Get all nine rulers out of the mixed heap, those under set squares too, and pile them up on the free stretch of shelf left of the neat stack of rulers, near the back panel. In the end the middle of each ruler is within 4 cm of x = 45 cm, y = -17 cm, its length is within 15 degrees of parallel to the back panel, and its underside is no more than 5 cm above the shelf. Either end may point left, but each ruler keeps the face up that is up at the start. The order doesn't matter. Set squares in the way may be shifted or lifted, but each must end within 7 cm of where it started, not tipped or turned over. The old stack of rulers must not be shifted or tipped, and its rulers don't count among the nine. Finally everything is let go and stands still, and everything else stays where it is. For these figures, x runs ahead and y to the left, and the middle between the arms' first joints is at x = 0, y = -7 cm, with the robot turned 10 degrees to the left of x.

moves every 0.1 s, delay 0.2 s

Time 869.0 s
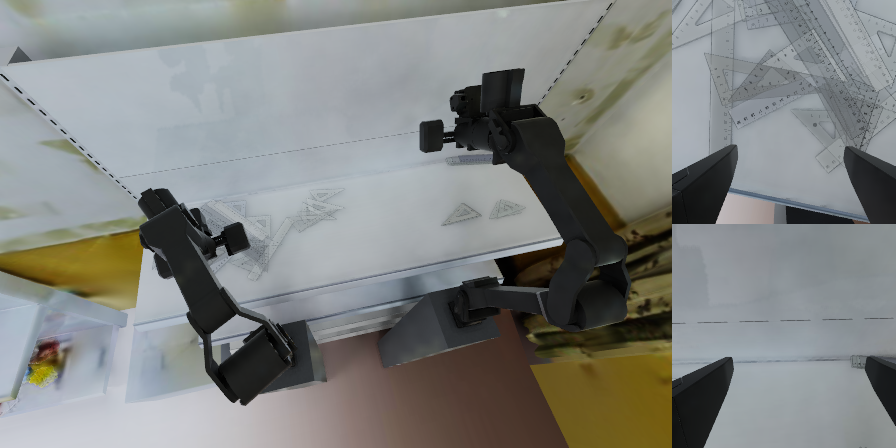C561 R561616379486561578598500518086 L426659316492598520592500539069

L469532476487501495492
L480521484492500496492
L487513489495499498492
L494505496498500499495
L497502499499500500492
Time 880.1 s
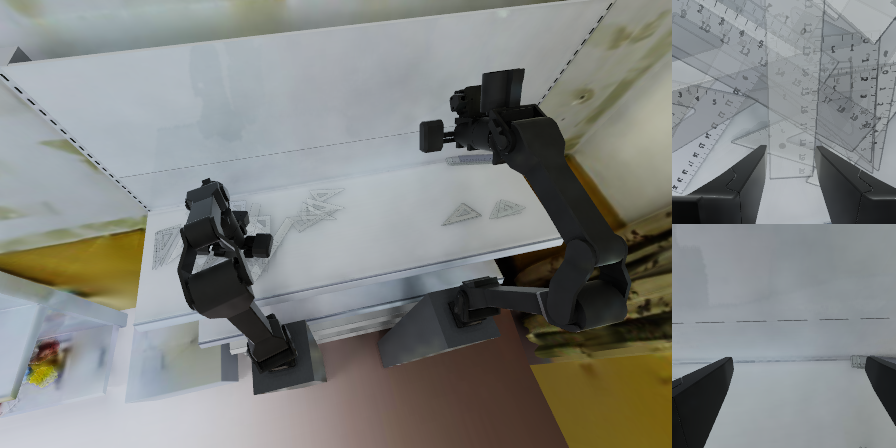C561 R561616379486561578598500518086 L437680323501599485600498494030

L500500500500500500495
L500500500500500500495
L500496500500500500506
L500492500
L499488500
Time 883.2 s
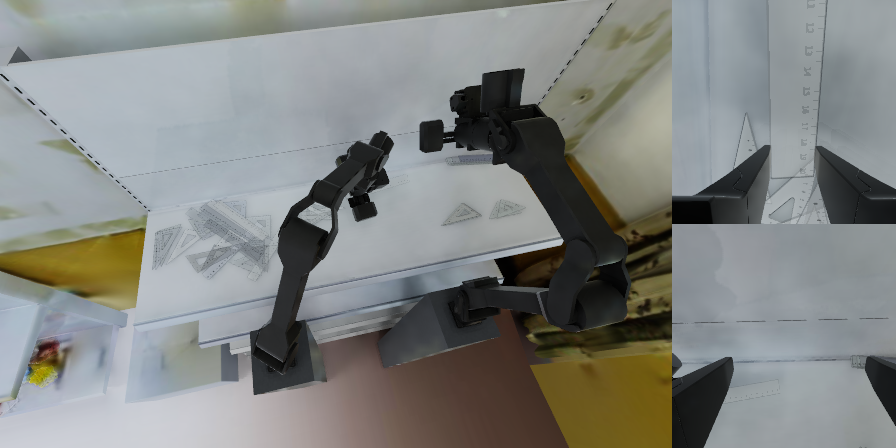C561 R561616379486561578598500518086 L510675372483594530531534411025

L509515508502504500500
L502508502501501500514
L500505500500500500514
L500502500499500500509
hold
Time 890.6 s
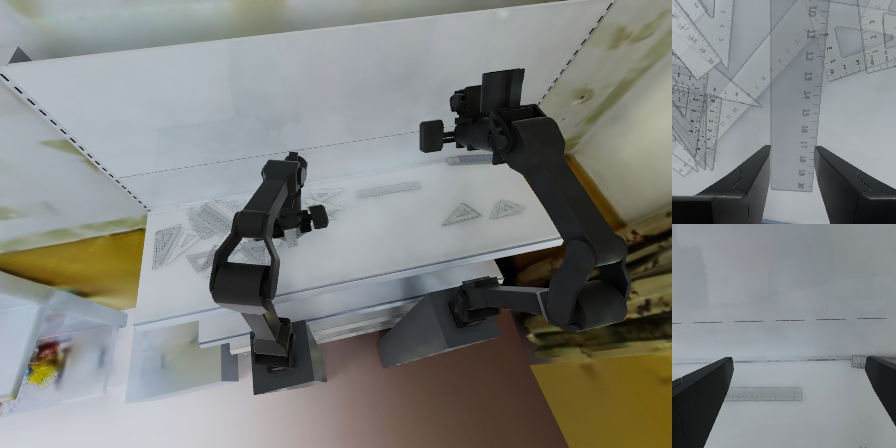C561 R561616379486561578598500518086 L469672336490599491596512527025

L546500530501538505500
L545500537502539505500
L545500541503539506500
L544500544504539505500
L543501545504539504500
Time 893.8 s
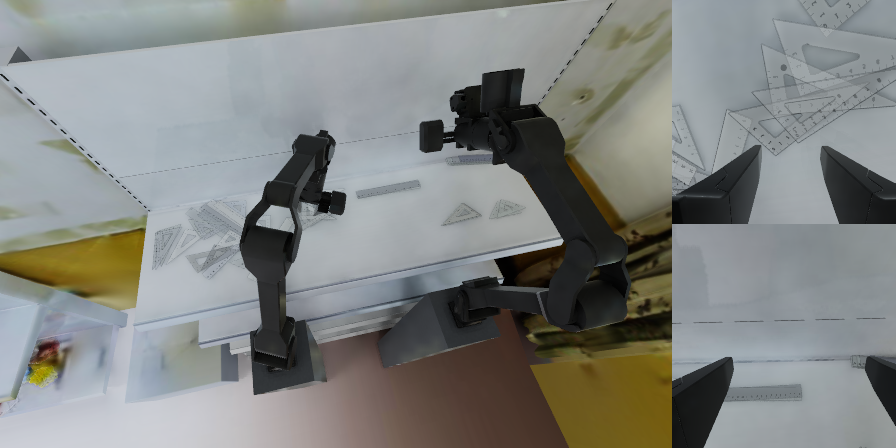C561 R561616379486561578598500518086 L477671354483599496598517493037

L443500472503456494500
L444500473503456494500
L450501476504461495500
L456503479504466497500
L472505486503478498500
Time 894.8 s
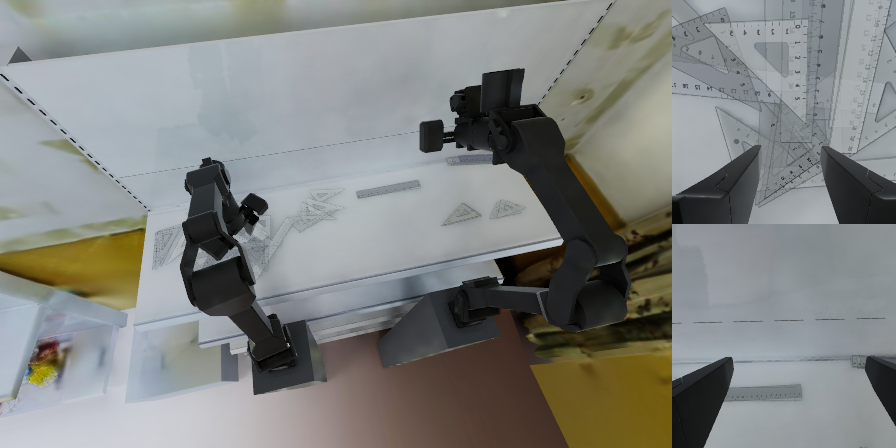C561 R561616379486561578598500518086 L438672336502600496555502583037

hold
L501507501
L503514503499500500500
L503517503
L502516502
L501512501
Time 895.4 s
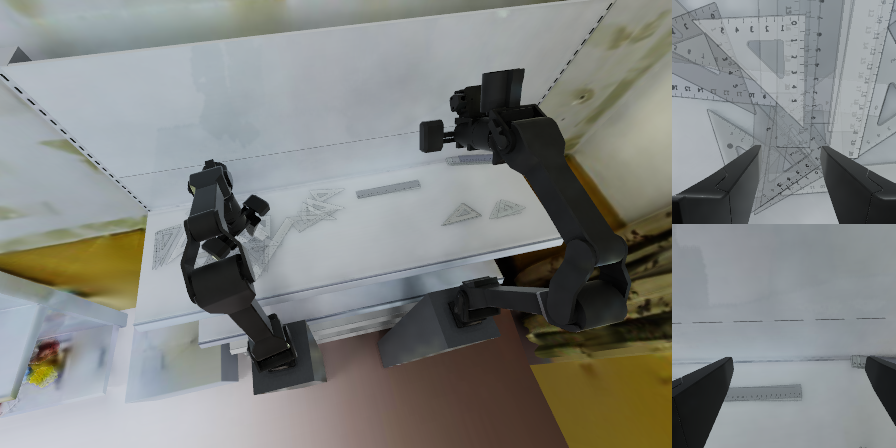C561 R561616379486561578598500518086 L438675337502600496556502583037

L501510500
L500507500
L500506500
L500505499
L500504499
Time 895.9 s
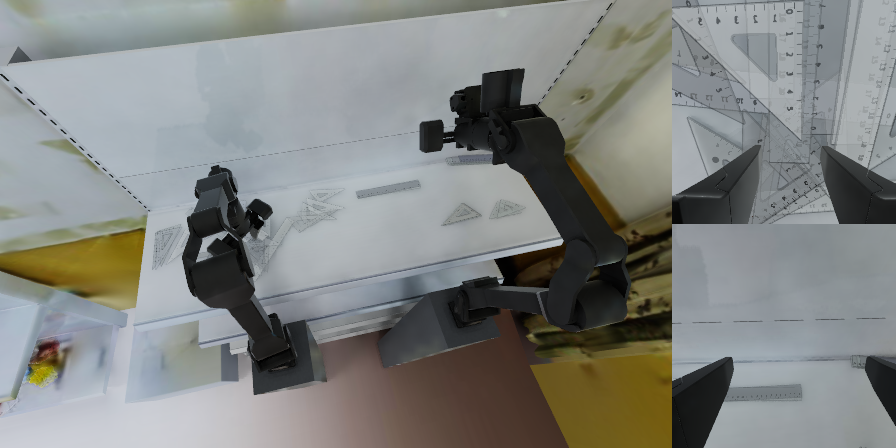C561 R561616379486561578598500518086 L439680337502600495555503583037

L500503500
L500501500
L500501499500499499495
L500501500500499499495
L499500500500500500492
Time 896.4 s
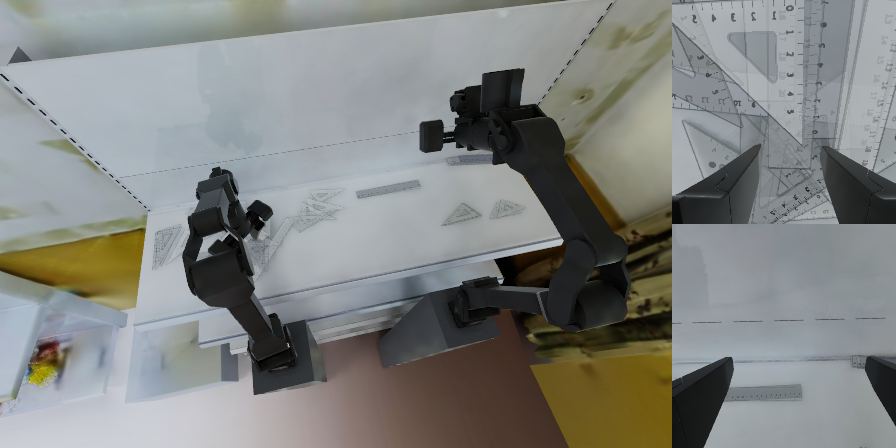C561 R561616379486561578598500518086 L439682337502600495555503583036

L500500501500500500492
L500500500500500500492
L500500500500500500492
L500500500500500500495
L500500500500500500495
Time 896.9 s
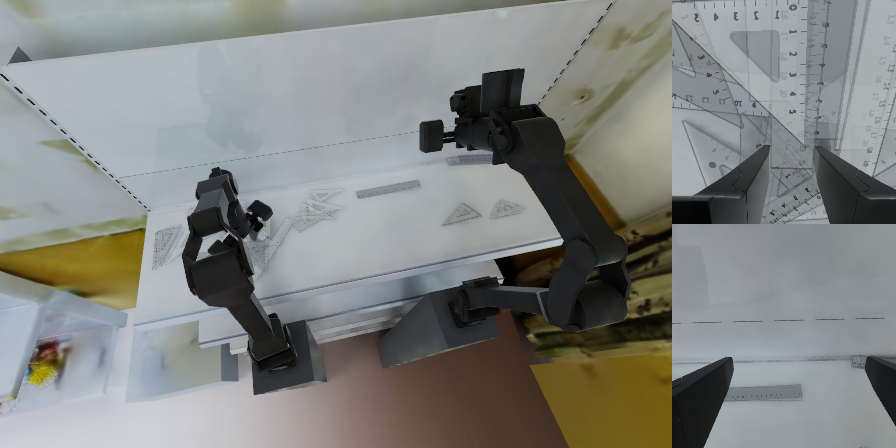C561 R561616379486561578598500518086 L439682337503600495555502583025

L500494500501500500506
L500489500
L499484500510500494500
L499484500518500488500
L501485502515500489500
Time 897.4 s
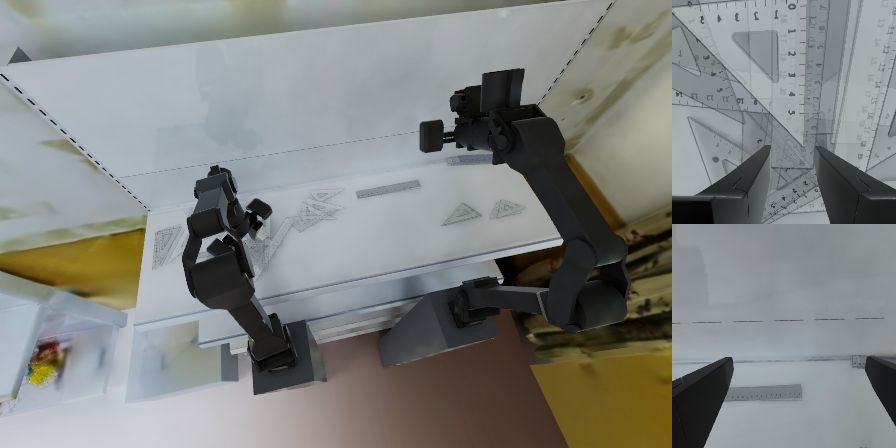C561 R561616379486561578598500518086 L439679337504600498555500584025

L505486504508500494500
L507488509503500498500
L507490513
L505494509
L502498503
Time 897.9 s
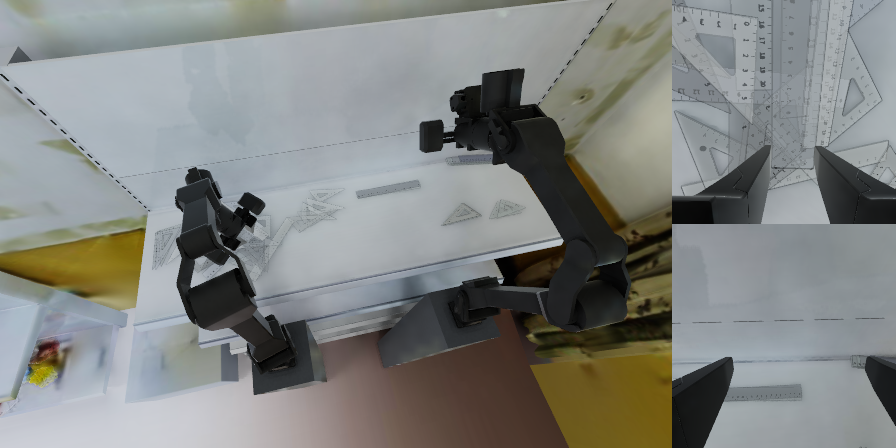C561 R561616379486561578598500518086 L440672339516598515553479582025

hold
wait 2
L504500496500503500500
L509499493499506501500
L524498484497515503500
L537498476496523504500
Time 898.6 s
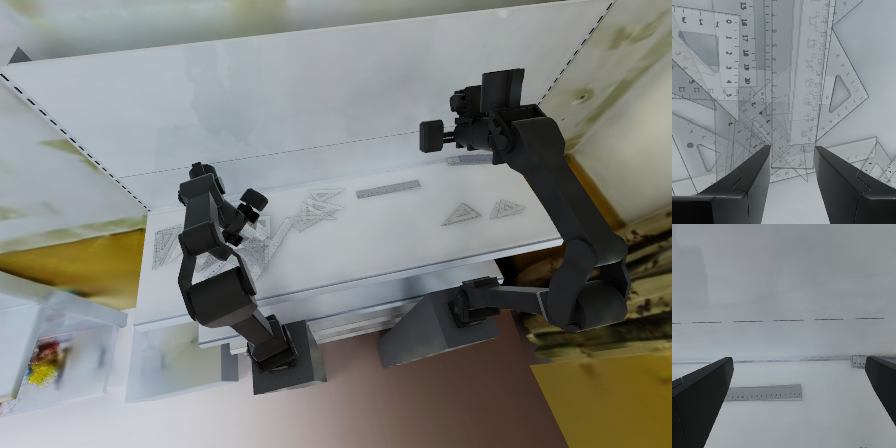C561 R561616379486561578598500518086 L441671341516598515553479582025

L548499478495532506500
L552500484495536507500
L552500496496538509500
L549500504496538510500
L546499513498539510500
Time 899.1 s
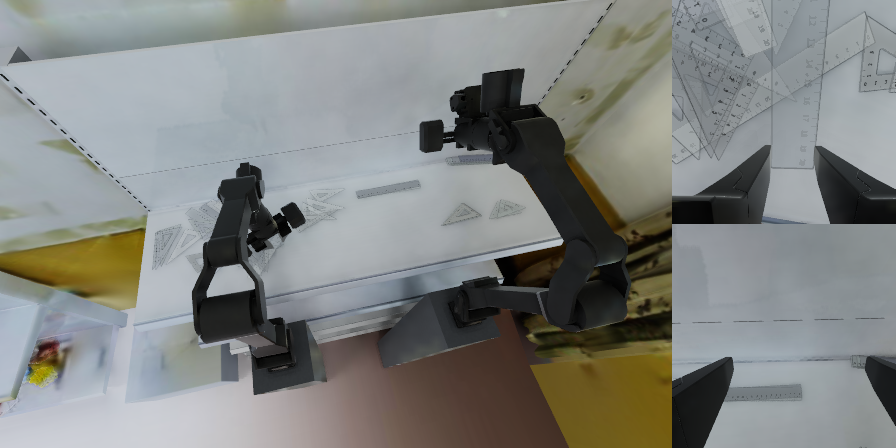C561 R561616379486561578598500518086 L463670331511599501588490547025

L545499519499539510500
L544499527500538510500
L543499532501538510500
L541500539503539509500
L540500543505539509500
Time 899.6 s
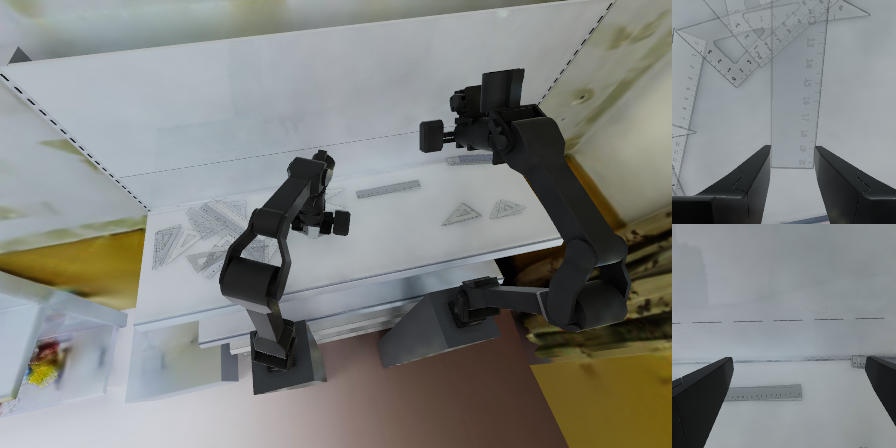C561 R561616379486561578598500518086 L486671339493600496598507481025

L540499547506538508500
L540499549506538508500
L540500551507538506500
L539502552508538506500
L534511545508534504500
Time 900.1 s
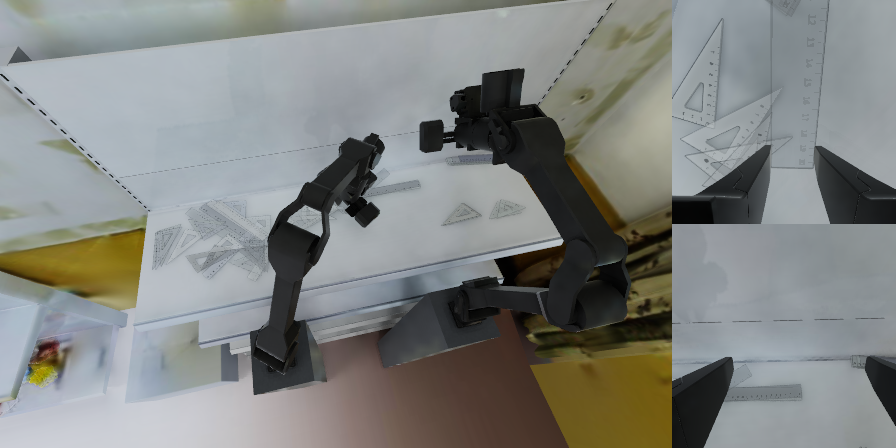C561 R561616379486561578598500518086 L506672361482597513563522426025

L529519538507529503500
L517520522504516502500
L508516510502507501500
L502509502500501500514
L501504501500501500514
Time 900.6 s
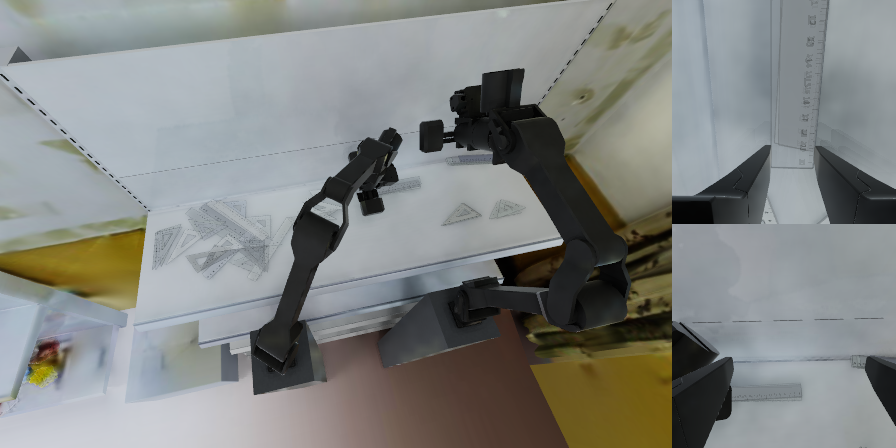C561 R561616379486561578598500518086 L518680378488595530522532408025

L500500500500501500509
hold
hold
hold
hold
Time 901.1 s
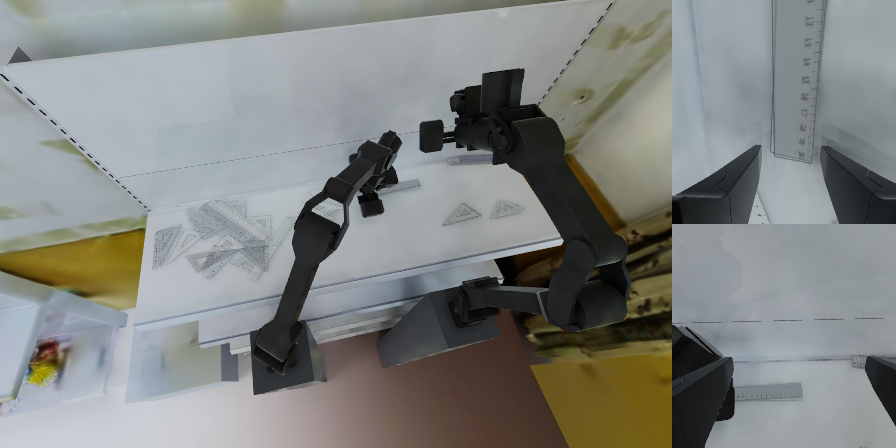C561 R561616379486561578598500518086 L518681378488595530521532408037

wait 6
L499494499500499500500
L499487499500498500500
L487481489498487499500
L475478480497477498500
L462487473496466497500
L455496471495460497500
L452501472495457496500
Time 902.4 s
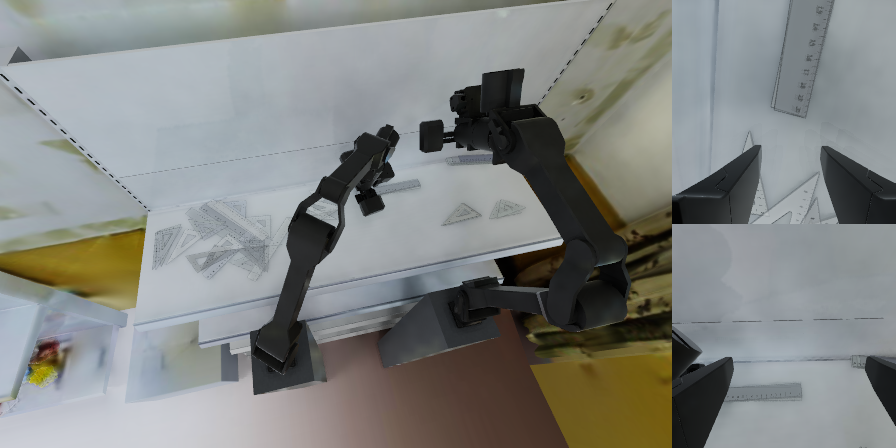C561 R561616379486561578598500518086 L512674373483596524541529414037

L451500474496457495500
L451500476497458494500
L450500477497457494500
L451500477498457493500
L451500477499458493500
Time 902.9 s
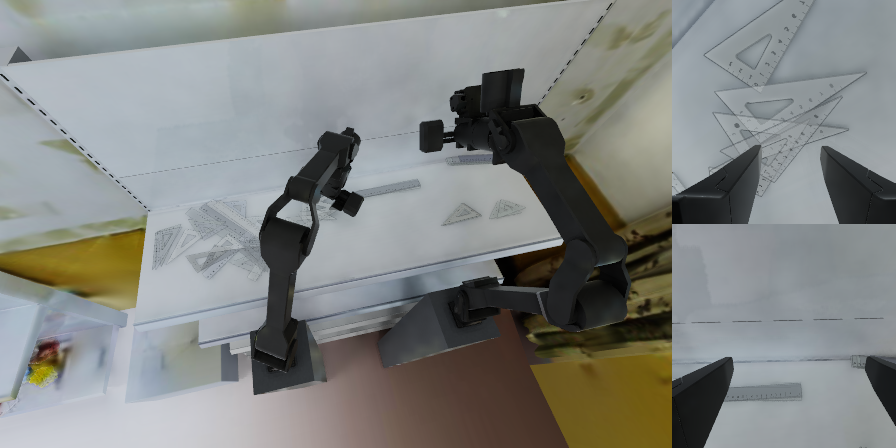C561 R561616379486561578598500518086 L489673361479598503591520463037

L452501478501458493500
L451500480502457494500
L451500479502457494500
L452500479503457494500
L457502482503462495500
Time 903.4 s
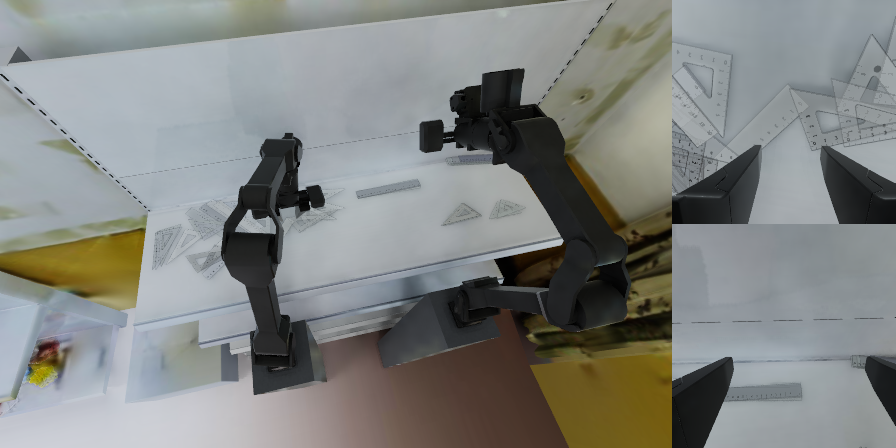C561 R561616379486561578598500518086 L465672351492599492593510536037

L462503485503468496500
L476505490502479497500
L486505494502487498500
L496504497501495499500
L499501499
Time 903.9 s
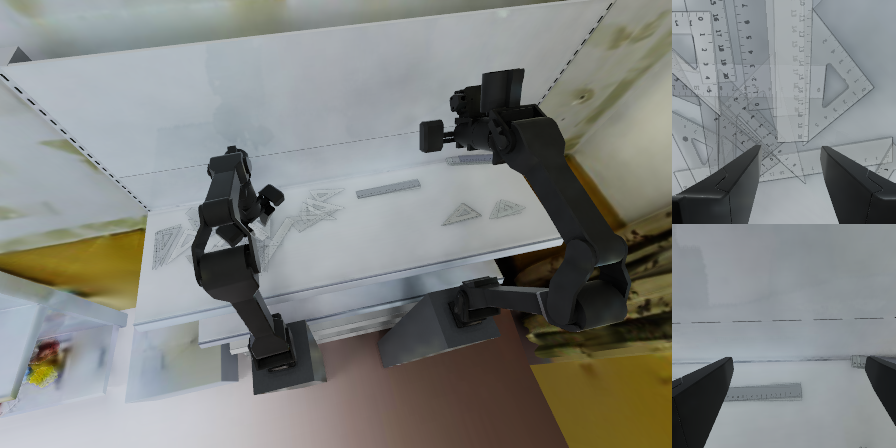C561 R561616379486561578598500518086 L446673344502600495561503579037

hold
hold
L502506502
L503513503499500499500
L503516503498500498500
L502515502
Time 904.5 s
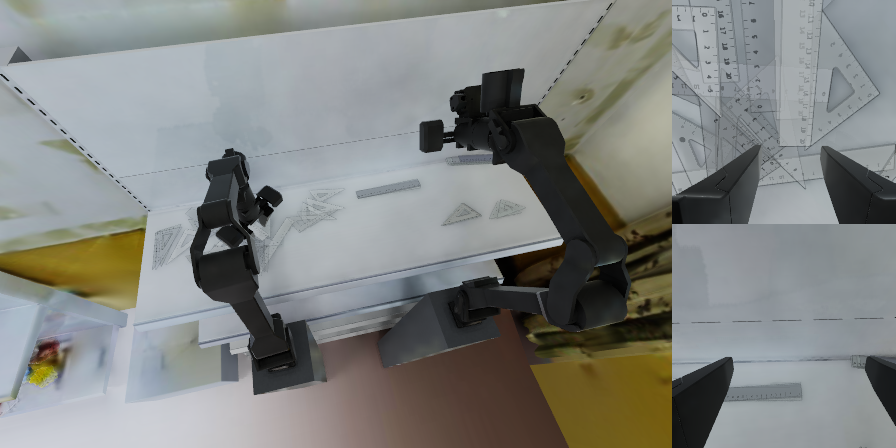C561 R561616379486561578598500518086 L446674344502600496559502581037

L501512501
L501509500
L501507500
L500505500
L500505500
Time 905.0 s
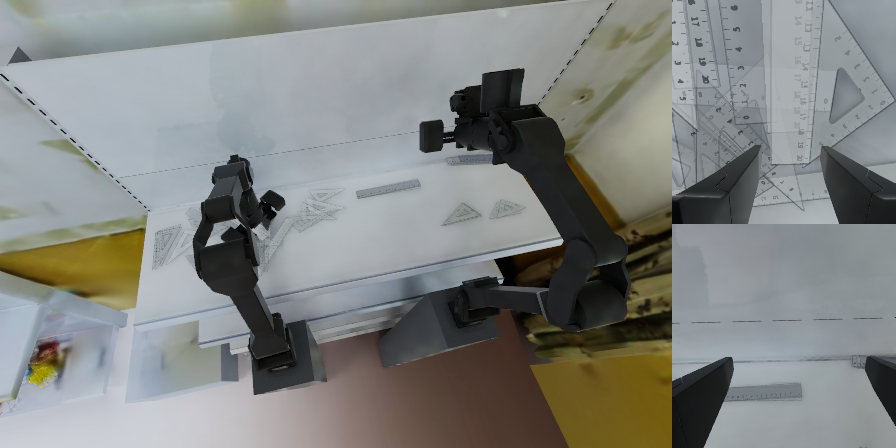C561 R561616379486561578598500518086 L447681345504600495559502580037

L500504500
L500503499
hold
L500501500500500500495
L499500500500500500495
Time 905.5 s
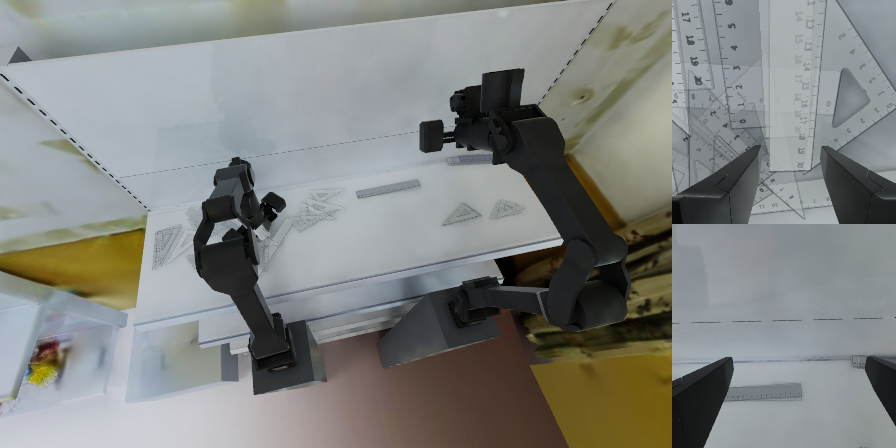C561 R561616379486561578598500518086 L447683345504600495559502580037

L500500500500500500492
L500500500500500500492
L500500500500500500492
L499500500500500500492
L500500500500500500495
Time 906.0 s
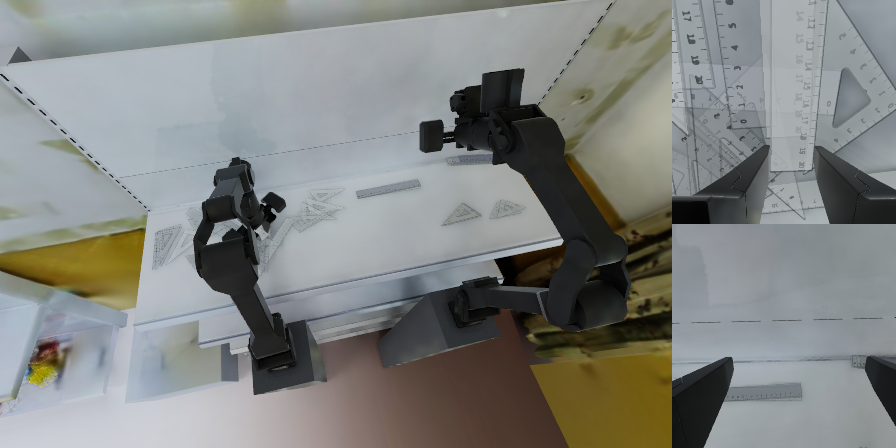C561 R561616379486561578598500518086 L447683345504600495559502580026

L500500500500500500495
L501495499500500500506
L502490498
L503485498
L504482498
L504483497
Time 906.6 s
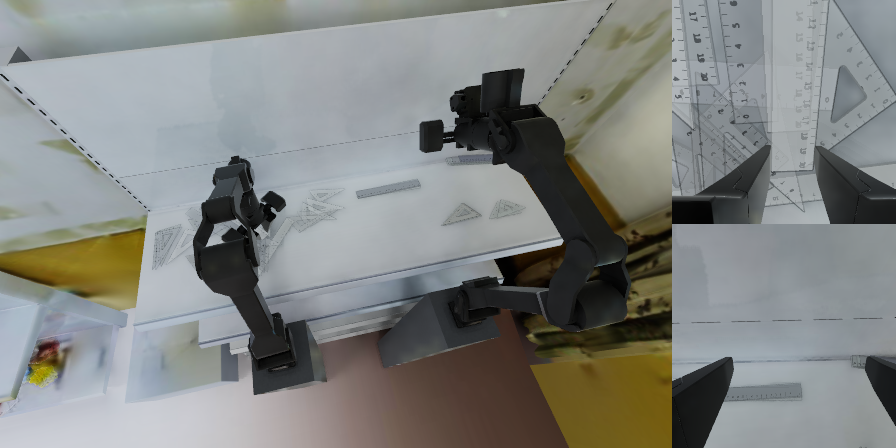C561 R561616379486561578598500518086 L447681344504600494559502580025

L503485498
L502492499
L501496500
hold
hold
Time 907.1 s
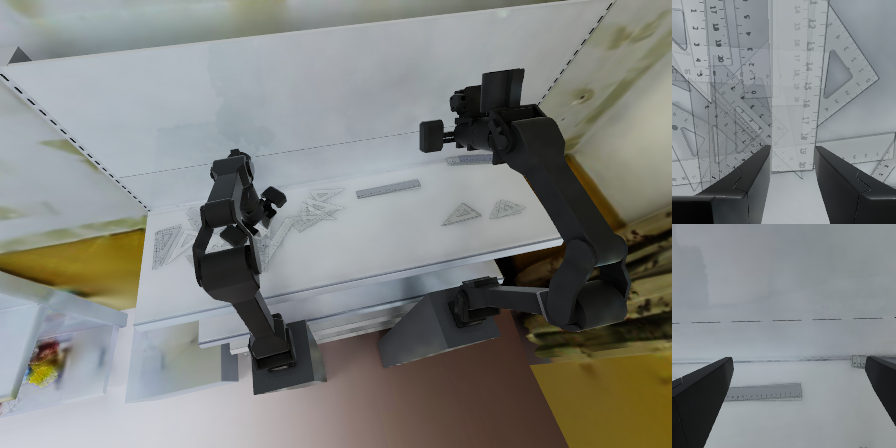C561 R561616379486561578598500518086 L449674343504600494559502580025

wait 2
L504497497500502500500
L508495494499505500500
L520494483498514501500
L531495474498521503500
L543498475497530504500
L547499480497535505500
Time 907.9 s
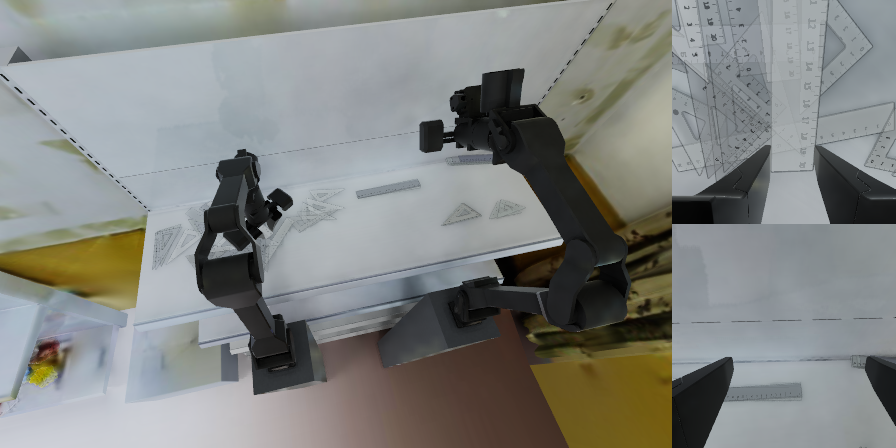C561 R561616379486561578598500518086 L454672339503600493569503573025

L548499493498538506500
L545500503498538506500
L542500514499538506500
L541500519500538506500
L540500527501538506500
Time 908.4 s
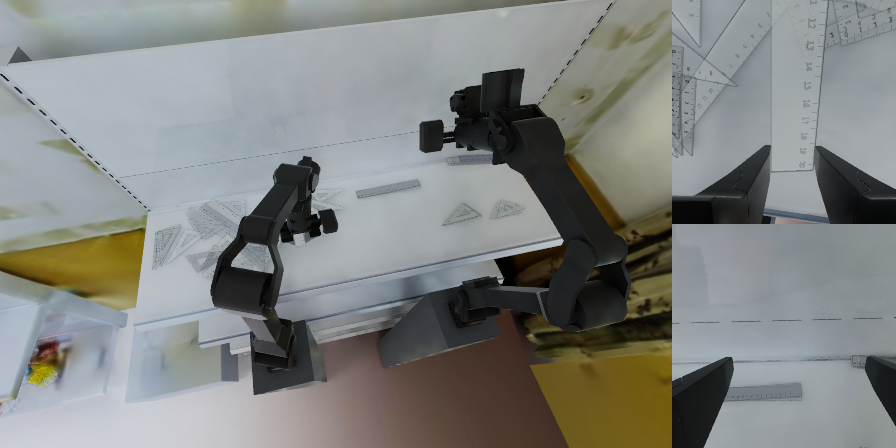C561 R561616379486561578598500518086 L478672334489599492597512519025

L539500531502538506500
L537500539503537506500
L536500542503537506500
L535499546503538505500
L535500547504538505500
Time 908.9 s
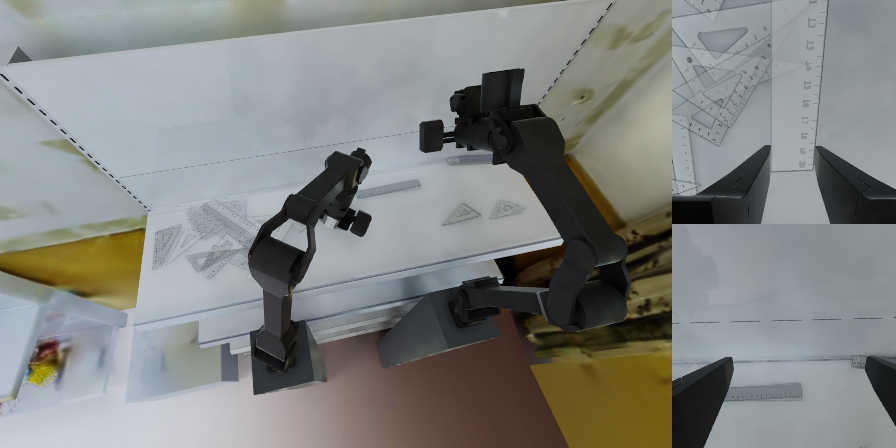C561 R561616379486561578598500518086 L497672348479598505587521456025

L536501549505538504500
L536502549505538503500
L531508543505534502500
L526514536504528501500
L515517522502516501500
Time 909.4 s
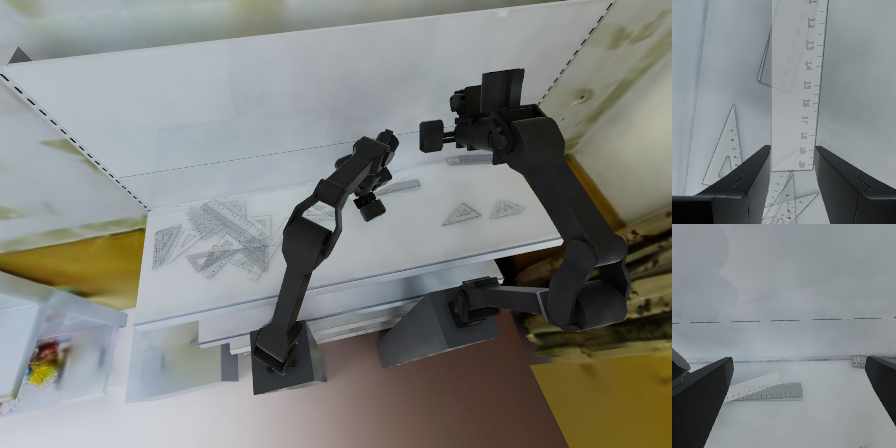C561 R561616379486561578598500518086 L513674371484595525541530414025

L507515510501508501500
L501509503500502500514
L500504501500500500514
L500501500500500500509
hold
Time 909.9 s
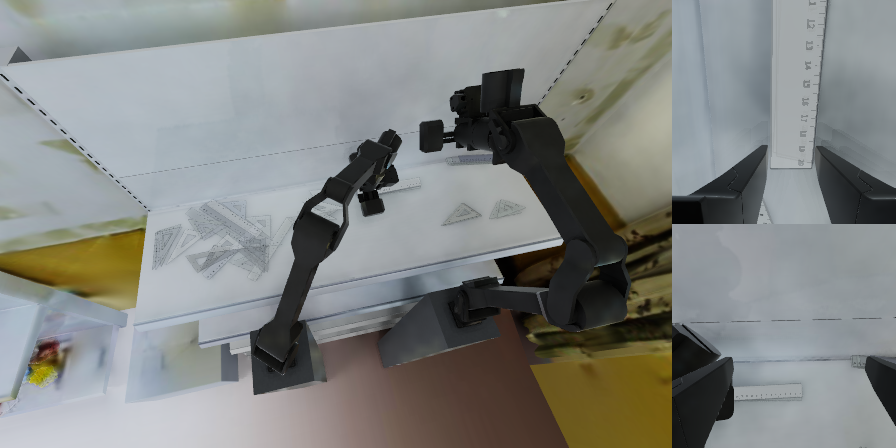C561 R561616379486561578598500518086 L519681379489595530522532408035

hold
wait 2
L499493499500499500496
L498487498500498500500
L486481489499487499500
L473479480498476499500
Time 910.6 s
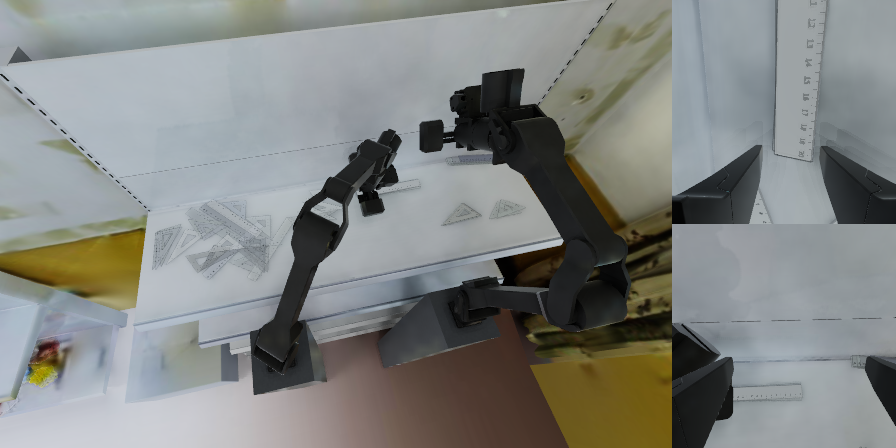C561 R561616379486561578598500518086 L518680378489595530522532408032

L459488474496465498500
L452496473496460498500
L448501474496457497500
L448500476496457496500
L448499479497457495500
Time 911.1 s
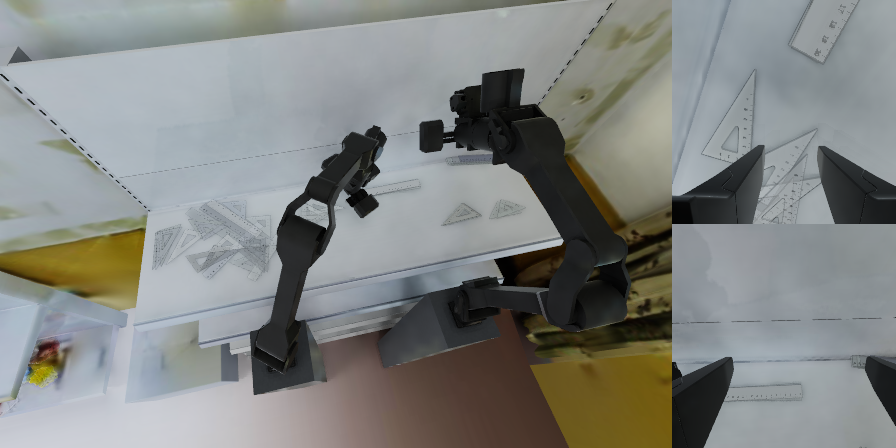C561 R561616379486561578598500518086 L503673368479596517565527429033

L448500480498456495500
L447500480499457495500
L447500481499457495500
L447500482500457494500
L448500482501457495500
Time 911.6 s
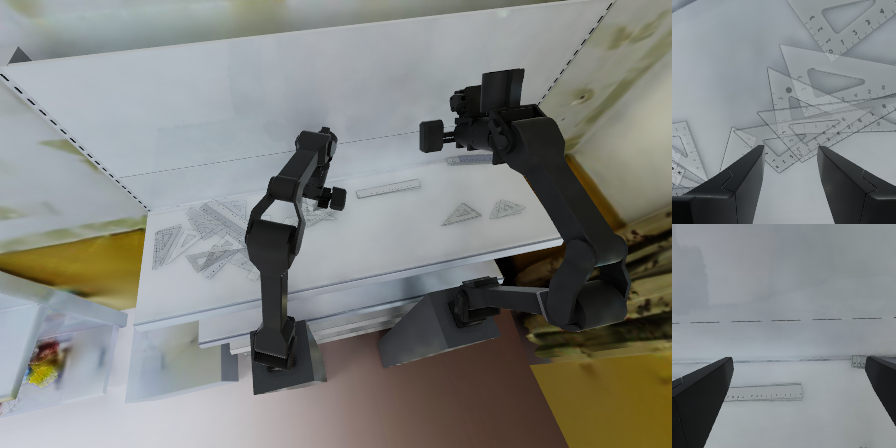C561 R561616379486561578598500518086 L477672359480598497598520494033

L449500483502456495500
L449500483503457495500
L454501485503462496500
L460503487502467497500
L474504491502478498500
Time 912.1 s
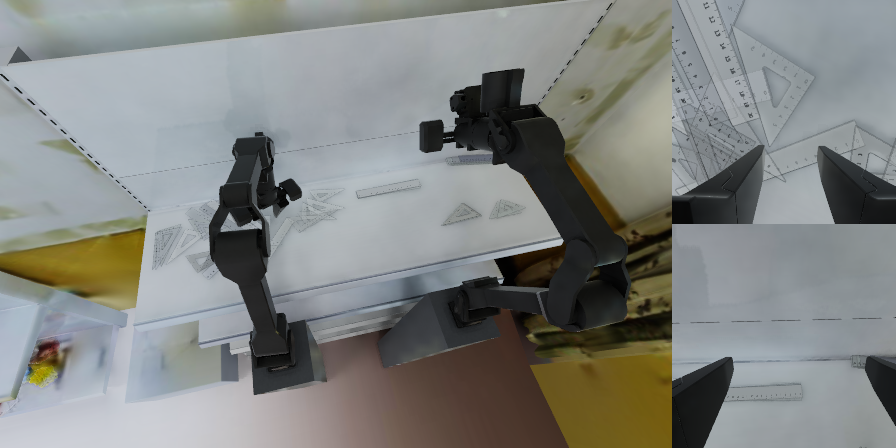C561 R561616379486561578598500518086 L451672351494599489577512563033

L485506495501487499500
L495504498501495500500
hold
hold
hold
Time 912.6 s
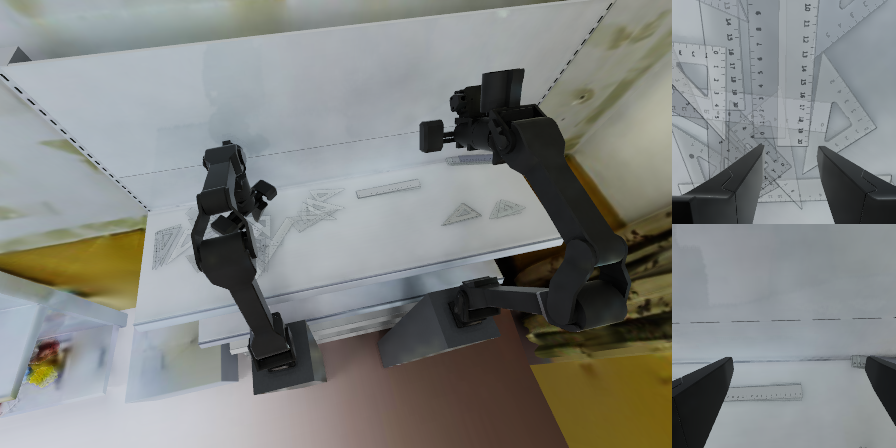C561 R561616379486561578598500518086 L441674348498600490556509582033

hold
L500506501499500499500
L501513502498500498500
L501516502
L501516501
L501513500
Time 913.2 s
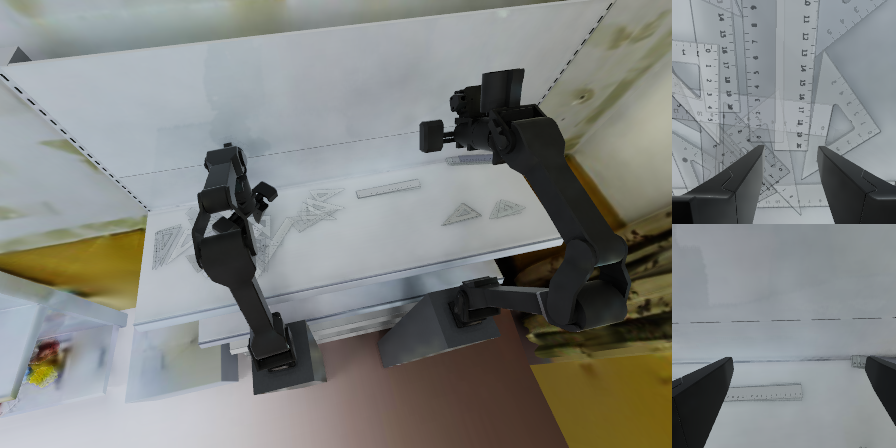C561 R561616379486561578598500518086 L441677348500599489556509582033

L500510500
L499507500
L500506500
L500504500
L500504500
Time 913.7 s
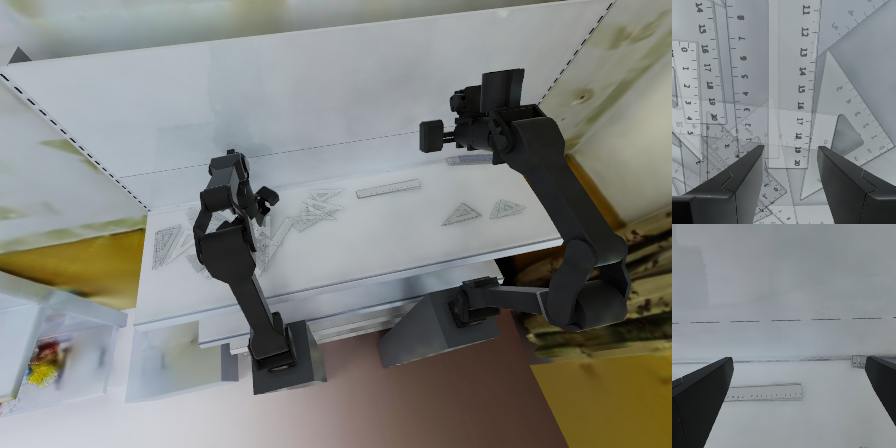C561 R561616379486561578598500518086 L441682348500599489556509582033

L500503500
hold
hold
hold
L500501499499500499495
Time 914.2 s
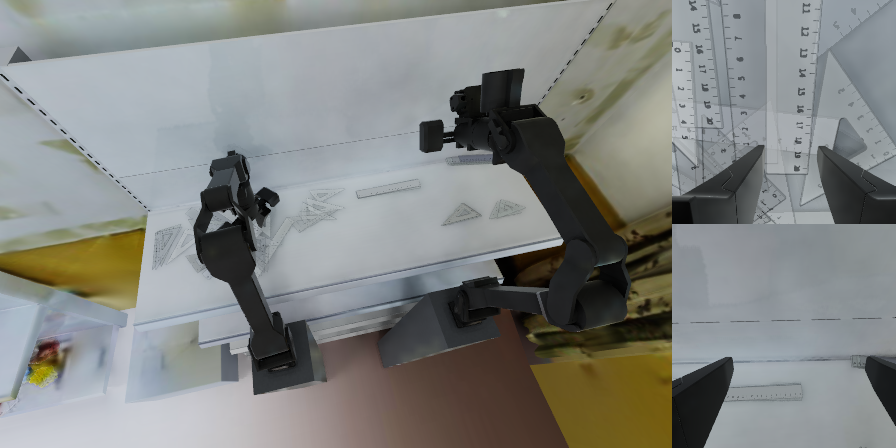C561 R561616379486561578598500518086 L441683349500599489556509582033

L500500500500500499495
L500500500500500500492
L500500499500500500492
L500500499499500500495
L500500500500500500492
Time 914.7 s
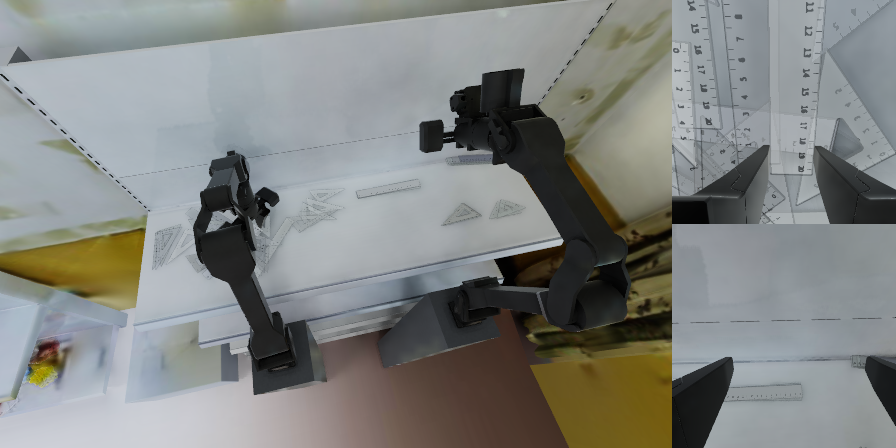C561 R561616379486561578598500518086 L441683349500599489556509583026

L500500501500500500495
L500500500500500500495
L501495499501500499506
L504490498
L504485497503500498500
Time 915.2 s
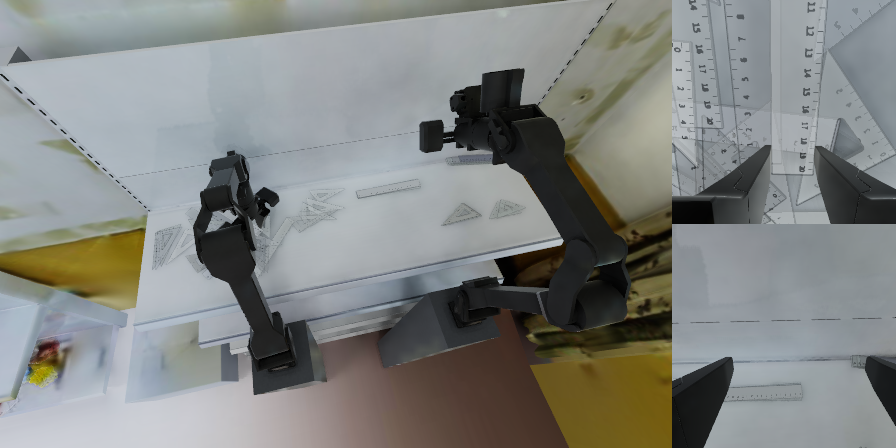C561 R561616379486561578598500518086 L441683348500599489556509583024

L505482498504500498500
L505483497503500498500
L504486498503500498500
L502491500
L501496500
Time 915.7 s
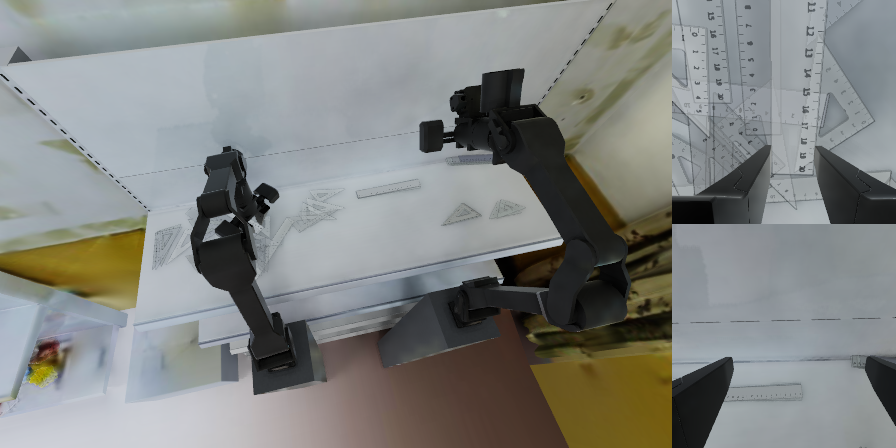C561 R561616379486561578598500518086 L443677348504600493556504583024

hold
hold
L503496497500502501500
L507492493500505501500
L521491482498514501500
L533493473498521502500
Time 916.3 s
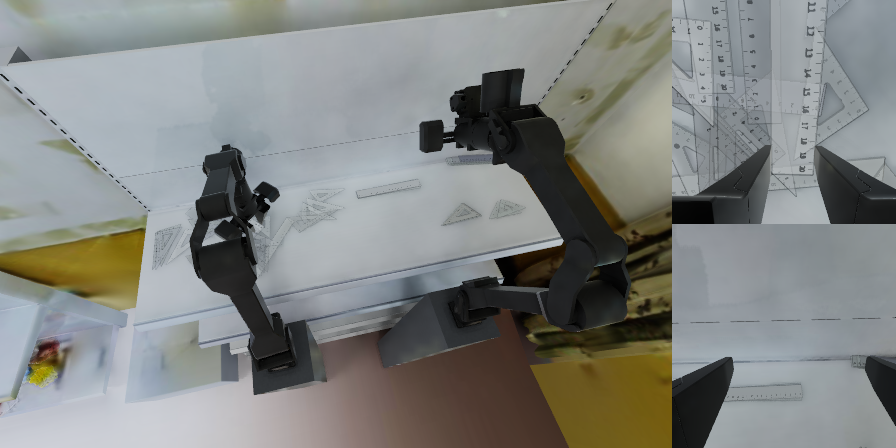C561 R561616379486561578598500518086 L445674346504600494557502582024

L545496472497531504500
L550497476497536505500
L550498490498539505500
L548499500498539505500
L546499511499539506500
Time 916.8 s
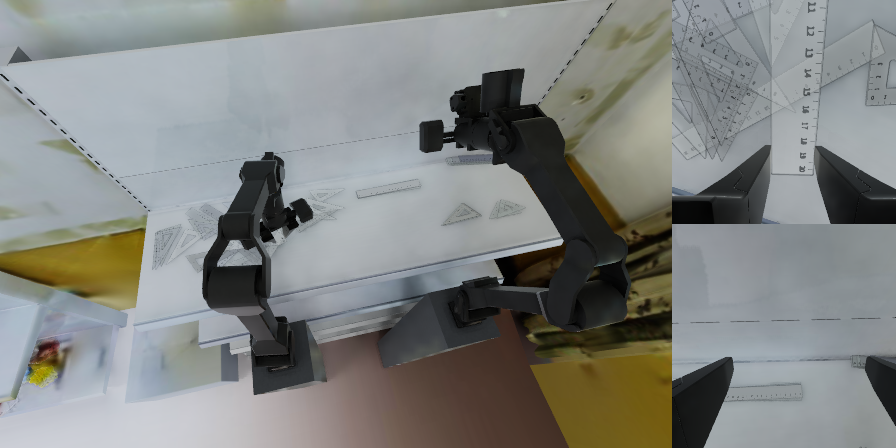C561 R561616379486561578598500518086 L465671335495599490588509547024

L545499517500539506500
L544499525501539506500
L543500531501539505500
L541500538502539505500
L540499541503539505500
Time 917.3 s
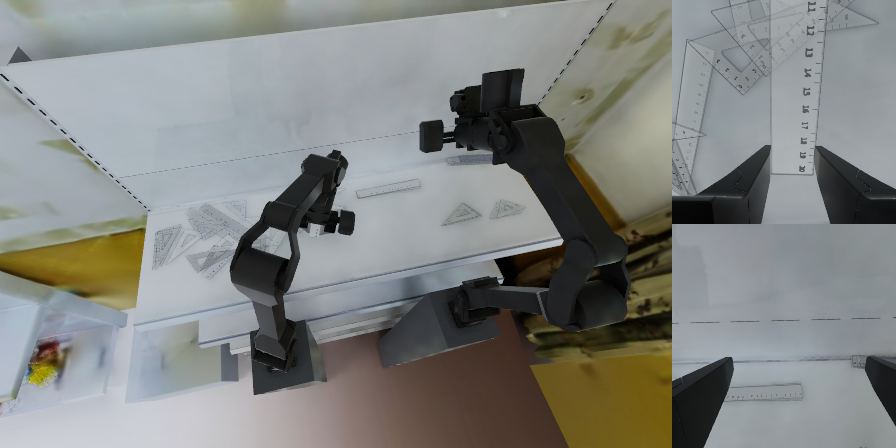C561 R561616379486561578598500518086 L485671339483598496598517488024

L540499546504539505500
L539499548505539504500
L539500549505539503500
L539501550505539503500
L535508544505534502500
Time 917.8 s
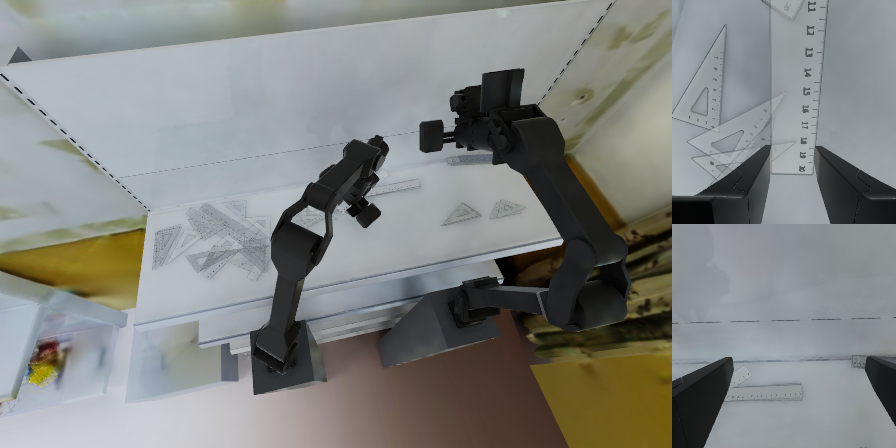C561 R561616379486561578598500518086 L506672362479597516561526425024

L530514538505530502500
L518516523503518501500
L509514511501508500500
L503508503500502499514
L501503501500501500514
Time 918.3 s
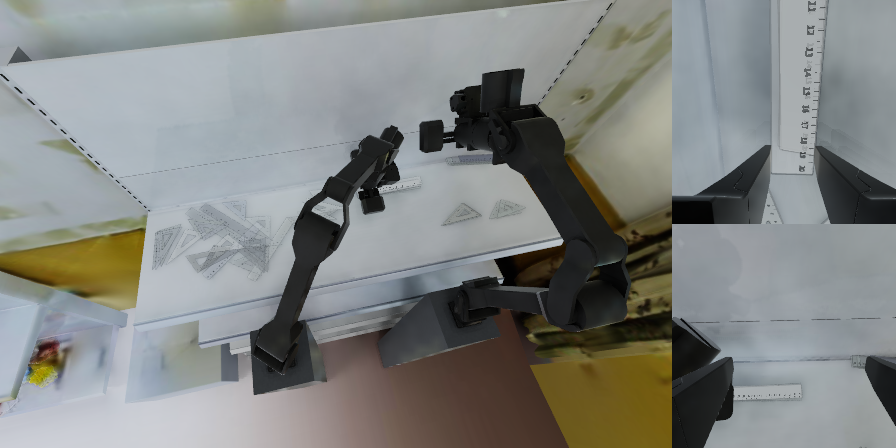C561 R561616379486561578598500518086 L519678379489595530519532407024

L500501500500500500509
hold
hold
hold
hold
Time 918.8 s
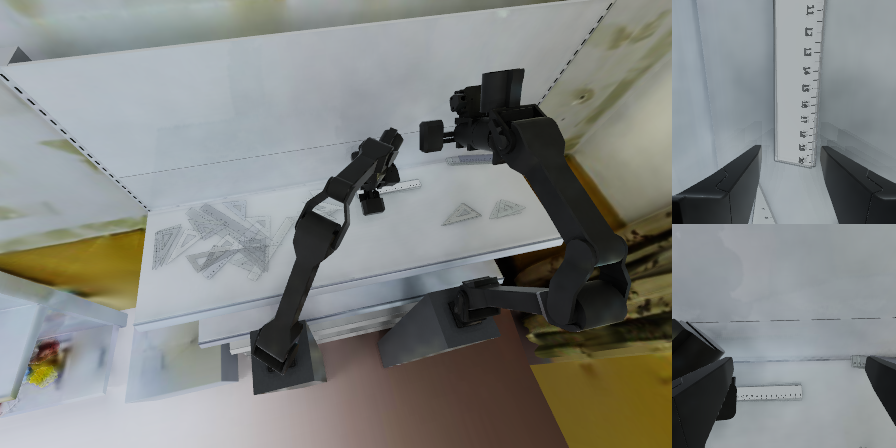C561 R561616379486561578598500518086 L519680379489595530518531407037

L499493499500499500496
L497486498500498500500
L484482488499486499500
L472480479497475499500
L457488472496464498500
L449496470495458497500
L446501471496456496500
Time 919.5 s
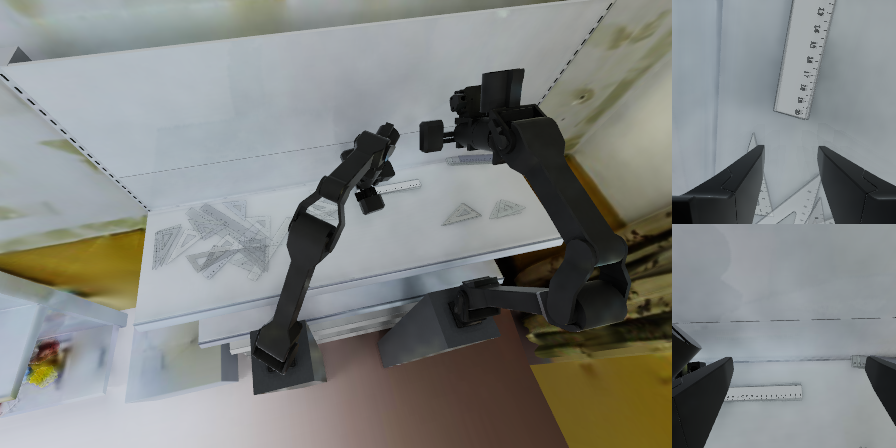C561 R561616379486561578598500518086 L512673373484596524540529413033

L446501474496456496500
L446500477497456495500
L446500477498456495500
L446500478499456494500
L446500478499456494500
